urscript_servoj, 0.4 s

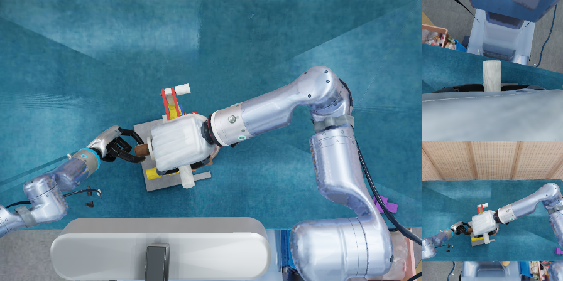R joints 120 -58 -41 -59 -119 89 73, 311 17 385, -44 -10 -89, -23 97 0, 21, tips -15 95 112, -33 110 140, -35 76 91, -47 74 74, -61 70 60. L joints -37 -74 -46 -104 -49 40 -290, 375 144 127, -7 -91 -40, 79 20 -58, 46, tips 10 91 125, 30 124 149, 31 83 91, 43 84 73, 56 79 58. Camera 235 -33 1152, 16 0 -99, 1 -100 0
servoj([2.0871, -1.0140, -0.7168, -1.0230, -2.0778, 1.5620, 1.2680]) # right
rq_move(203) # right
set_thumb([-0.015, 0.095, 0.112]) # right
set_index([-0.033, 0.110, 0.140]) # right
set_middle([-0.035, 0.076, 0.091]) # right
set_ring([-0.047, 0.074, 0.074]) # right
set_little([-0.061, 0.070, 0.060]) # right
servoj([-0.6489, -1.2907, -0.8083, -1.8102, -0.8593, 0.7031, -5.0662]) # left
rq_move(140) # left
set_thumb([0.010, 0.091, 0.125]) # left
set_index([0.030, 0.124, 0.149]) # left
set_middle([0.031, 0.083, 0.091]) # left
set_ring([0.043, 0.084, 0.073]) # left
set_little([0.056, 0.079, 0.058]) # left

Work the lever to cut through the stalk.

servoj([2.1106, -0.9891, -0.7207, -1.1132, -2.0772, 1.5009, 1.1960]) # right
rq_move(255) # right
set_thumb([-0.015, 0.095, 0.113]) # right
set_index([-0.033, 0.109, 0.140]) # right
servoj([-0.6505, -1.2885, -0.8075, -1.8067, -0.8621, 0.7028, -5.0621]) # left
rq_move(121) # left
set_thumb([0.010, 0.090, 0.125]) # left
